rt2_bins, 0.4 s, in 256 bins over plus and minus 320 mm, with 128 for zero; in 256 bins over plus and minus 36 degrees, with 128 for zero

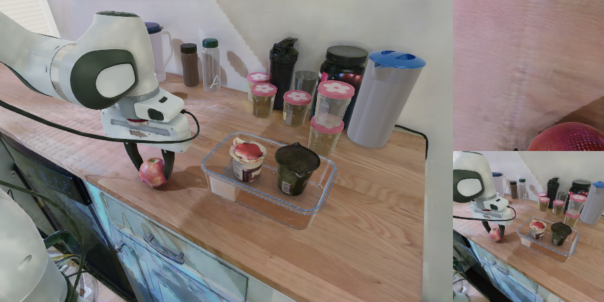R 321 33 37, 0 0 -100, 18 -98 0, 68. Camera -9 -356 463, 69 39 -61, 49 -87 0

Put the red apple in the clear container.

0 128 128 141 128 128 128 65
